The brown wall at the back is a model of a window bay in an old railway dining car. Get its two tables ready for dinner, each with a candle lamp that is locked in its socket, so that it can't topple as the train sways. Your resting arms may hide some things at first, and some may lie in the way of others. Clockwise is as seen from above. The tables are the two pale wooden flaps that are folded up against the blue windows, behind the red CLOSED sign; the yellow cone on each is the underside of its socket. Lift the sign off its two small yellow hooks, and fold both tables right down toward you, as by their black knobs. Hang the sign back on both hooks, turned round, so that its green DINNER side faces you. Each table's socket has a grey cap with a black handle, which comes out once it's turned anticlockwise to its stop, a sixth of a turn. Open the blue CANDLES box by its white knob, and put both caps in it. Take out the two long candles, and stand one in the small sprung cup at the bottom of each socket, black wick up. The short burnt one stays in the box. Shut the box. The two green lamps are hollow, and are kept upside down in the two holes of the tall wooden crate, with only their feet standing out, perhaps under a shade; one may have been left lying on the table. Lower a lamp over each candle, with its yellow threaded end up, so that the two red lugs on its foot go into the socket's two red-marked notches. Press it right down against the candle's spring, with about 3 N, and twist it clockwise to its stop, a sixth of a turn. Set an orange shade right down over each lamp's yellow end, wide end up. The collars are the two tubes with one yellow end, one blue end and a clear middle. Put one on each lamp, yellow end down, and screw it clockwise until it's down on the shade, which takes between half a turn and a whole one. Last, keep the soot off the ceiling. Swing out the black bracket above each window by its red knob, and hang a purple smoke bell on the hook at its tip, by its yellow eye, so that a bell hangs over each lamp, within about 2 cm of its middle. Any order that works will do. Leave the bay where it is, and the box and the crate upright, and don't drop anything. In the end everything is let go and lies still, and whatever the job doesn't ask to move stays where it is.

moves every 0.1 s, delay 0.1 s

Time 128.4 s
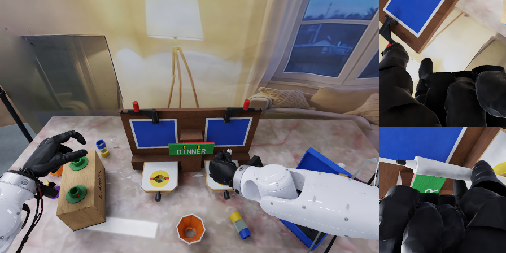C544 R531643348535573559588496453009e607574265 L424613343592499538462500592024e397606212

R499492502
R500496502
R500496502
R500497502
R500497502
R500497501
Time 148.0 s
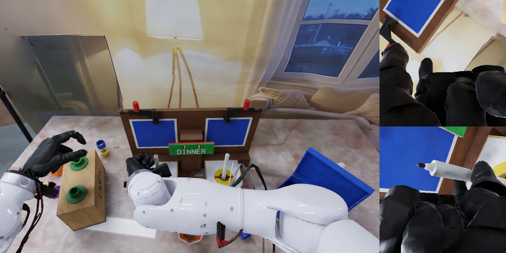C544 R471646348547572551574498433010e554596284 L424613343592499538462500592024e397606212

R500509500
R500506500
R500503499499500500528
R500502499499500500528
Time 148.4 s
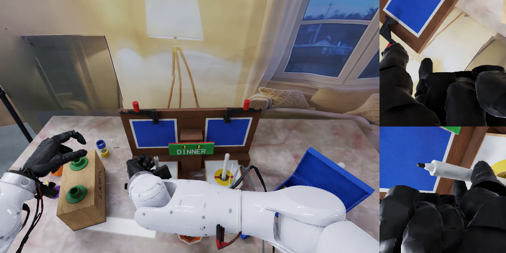C544 R471649348547572551574498433012e554596283 L424613343592499538462500592024e397606212

R500501499499500500517
R501501500
hold
hold
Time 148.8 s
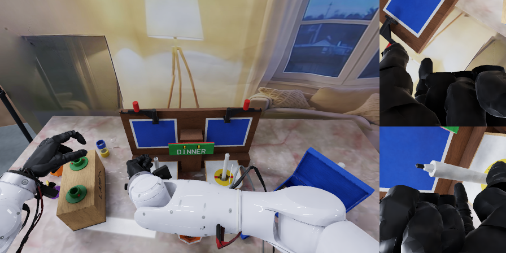C544 R471649348547573550575498433031e554596283 L424613343592499538462500592024e397606212

hold
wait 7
R498495494
R495491488
R491484479
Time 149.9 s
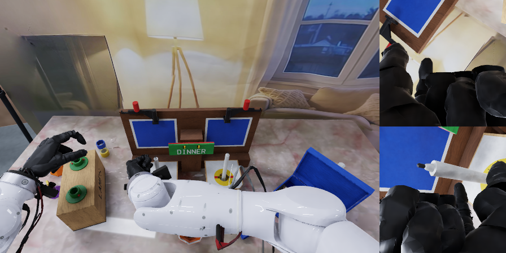C544 R471648346547573550574497433031e554596283 L424613343592499538462500592024e397606212

R489480473
R490486481
R504488485496502506500
R519486484492505510500
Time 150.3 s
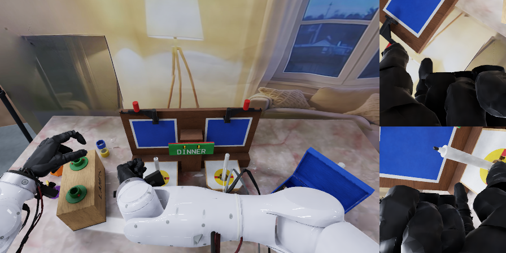C544 R468642338546574549574498433031e555597282 L424613343592499538462500592024e397606212

R528483485490507511495
R531483487490507509495
R522487493494505506500
R523489498495506505500
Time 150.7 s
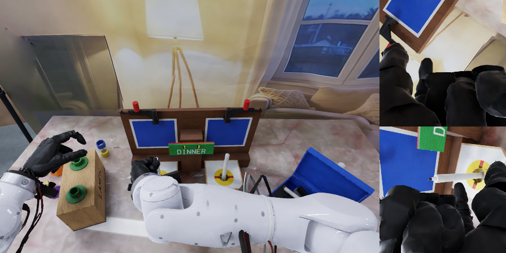C544 R479637332540585535568498427030e566598280 L424613343592499538462500592024e397606212

R530489501493508505500
R532488504494509505500
R530488508495509504495e518501492
R531489511494509503495e516501493
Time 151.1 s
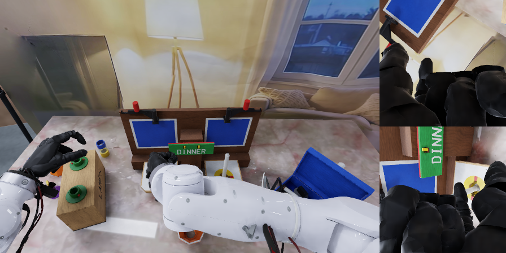C544 R490633332537590523560495420028e574597278 L424613343592499538462500592024e397606212

R532488514495510503500
R531488517496510503500
R531489518496509504500
R532488520496510504500
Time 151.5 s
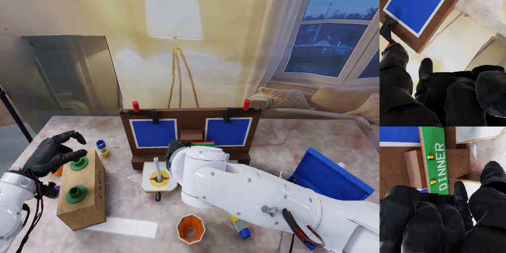C544 R502629337535593510550491414024e580596275 L424613343592499538462500592024e397606212

R532488521496510504495
R532489521497510505495
R532490521497510505500
R533492518496510506500
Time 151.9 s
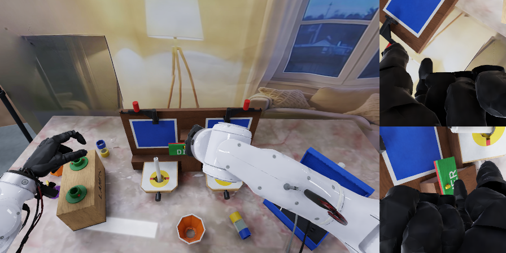C544 R515625344529596500539489408019e586594274 L424613343592499538462500592024e397606212

R534492517496510508500
R530494515497509507500
R532497512497510508495
R534500509496511509495
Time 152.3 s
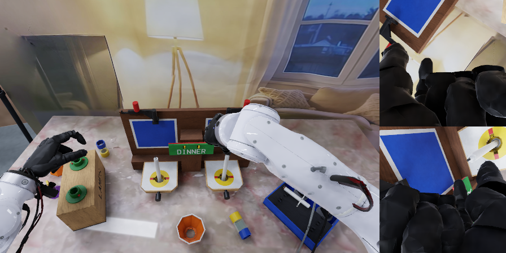C544 R527623349518598492528487405017e592592270 L424613343592499538462500592024e397606212

R530500507497510507500
R529502504497509507500
R533503503496510508500
R531503503496510506500e510503487
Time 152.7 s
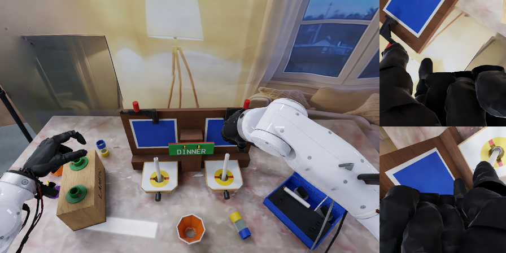C544 R539623351504599486517485403014e598591265 L424613343592499538462500592024e396606212

R530503504497510506495e508503488 L499503498499502503500
R532504503496510507495 L499506495499504506500
R534504504496510505500 L497507495499504507500
R533502506496510505500 L497508494499505508507
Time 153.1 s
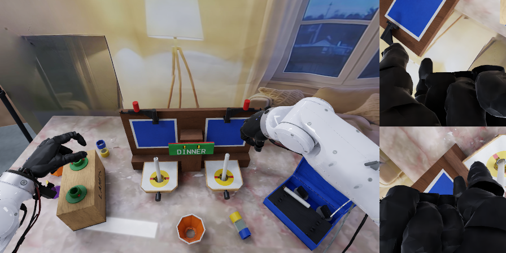C544 R551624352493598481505481402006e602591260 L424614342594503535465498594024e395605212

R534501507496511506500 L497509493499506509507
R537500509496512505500 L496510493498505509500
R536499510496511505500 L496510493498505510506
R536498511496511505500 L497510492498506510506
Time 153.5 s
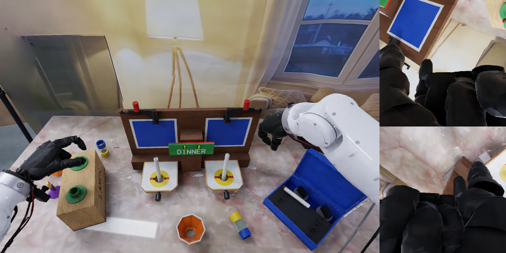C544 R564625354482595477493475403006e605589258 L423617339595516527473496596031e392601212

R537495512496510505500 L496510492498506510500
R536494512496510506500 L496511491499506510506
R537494512496511507500 L496511491499507510505
R534494511497510507500 L496510492498506510500
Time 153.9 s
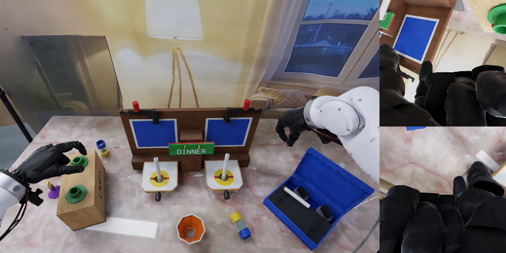C544 R578624358470592474482468407006e605587259 L422621336594529518483494598037e388597212

R535495510497510508500 L495510492498506511506
R536496509496511510500 L496511490498508512506
R529497506497509508500 L496509492498506509500
R528501503498510509500 L495510492498506510500
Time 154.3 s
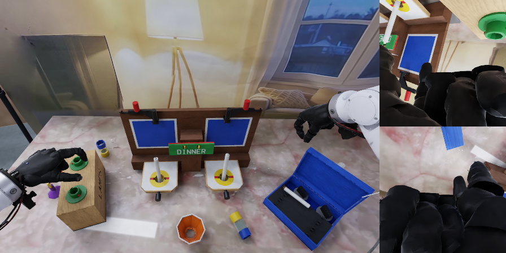C544 R592622361455586475473461412006e606585260 L421625332590543508494494600043e385593213

R531505500498512512500 L495513489498508513500
R536511494497513512500 L495513489498509514500
R532514490497512510500 L496512490498508512500
R523513490498509507500 L496509492498506509500
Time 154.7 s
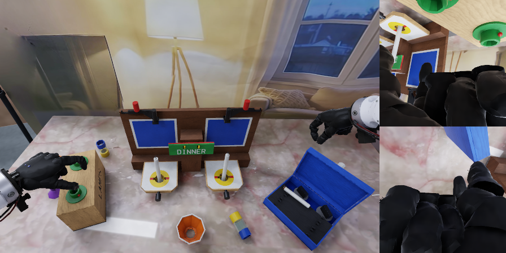C544 R604625360439577482467454418006e607584259 L419630328581559498506496600043e382590214

R518511491498507505500 L497507494498505507500
R514510491498506504500 L497505496499504506500
R512509492499505503500 L497504496499503505500
R510508493499504502500 L498504496499502504500
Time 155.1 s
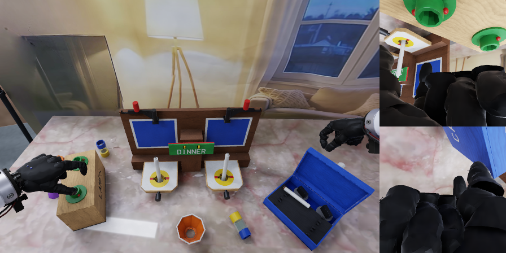C544 R610629356432572486463450422006e608585256 L418633326575566491513498599043e381587215

R509507494499503502500 L499503497500502503500
R507505496499503502500 L500502498500502502500
R506504496499503502500 L499502498499502502500
R506504496 L499502498499502503500
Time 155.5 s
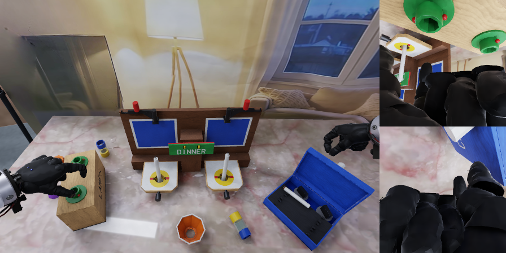C544 R613631354429570489461448424006e609585254 L418634325572569489516499599043e380586215

R506505496500502501500 L499502498500501503500
R505504497 L500502498
R503502498
hold
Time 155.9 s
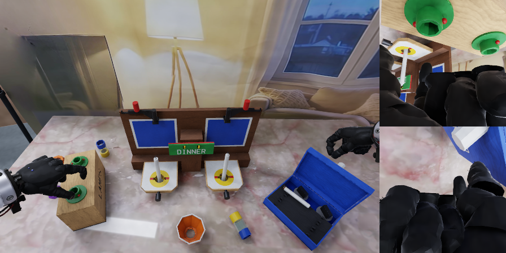C544 R615632353428569490460447425006e610586252 L418634325570571488517500599043e380586215

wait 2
R493502494
R485503488500501501500
R483503486
R486501487
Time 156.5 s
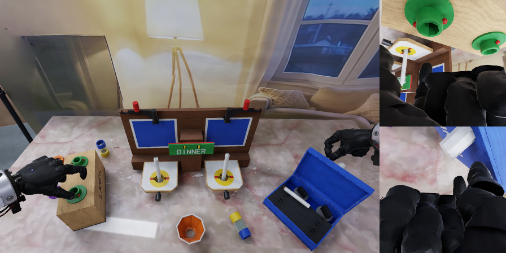C544 R612632350427568491460447425006e611586248 L418634324570571488517500599043e380586215

R481499483
R474499479
R470504476
R470508475
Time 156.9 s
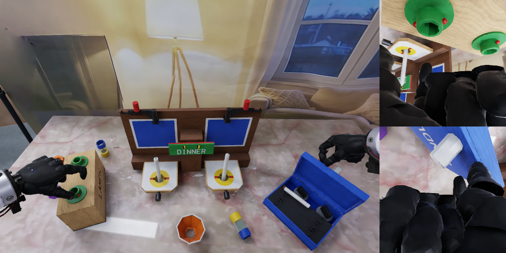C544 R603632344427568492459447425006e614586240 L418634324570571488517500599043e380586215

R479508482
R480511483
R477514481
R480513483
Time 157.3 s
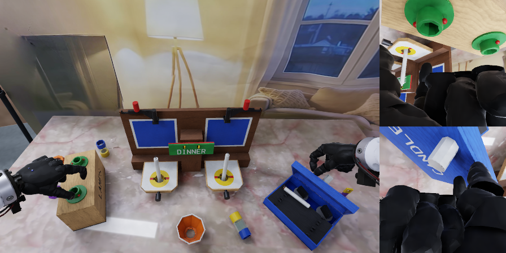C544 R594635337427568492459448425006e615585232 L418634324570571488517500599043e380586215

R482516484
R480519484
R483517485
R484520486
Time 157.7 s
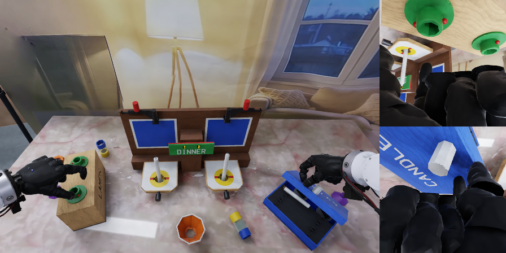C544 R587641331427568491460448425006e615586227 L418634324570571488517500599043e380586215

R482524486
R484520487
R487521489
R490522492
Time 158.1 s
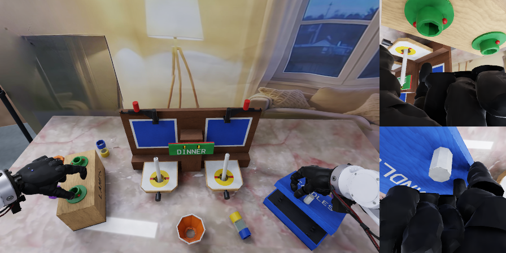C544 R581648327427568491460448425006e614588224 L418634324570571488517500599043e380586215

R489524490
R493516494
R495513496
R496513497
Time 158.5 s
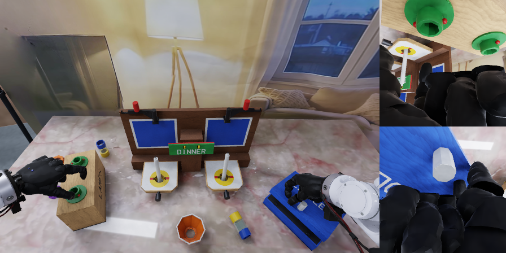C544 R578655325427568491460447425006e613591223 L418634324570571488517500599043e380586215

R496513497
R496511497
R497507498
R498507498
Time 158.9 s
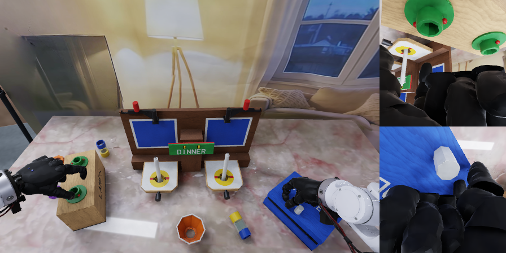C544 R577659324427568491460447425006e612593223 L418634324570571488517500599043e380586215

R498508499
R497509498
R497508498
R498504499
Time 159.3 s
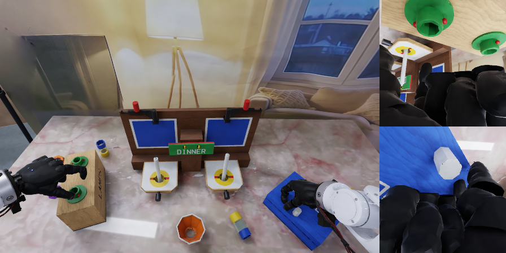C544 R577662324427568491460447425006e611594223 L418634324570571488517500599043e380586215

R499502499
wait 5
R499494500 L493511501
R499487500 L487523502
R500476501 L486527502
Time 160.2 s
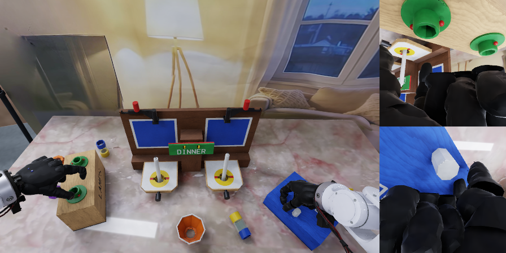C544 R576661323427568491460447425006e611593222 L416637325569571489517499598043e380586215

R501469501 L489523502
R501479501 L493516501
R501492501 L495512501
L497506501499501500460
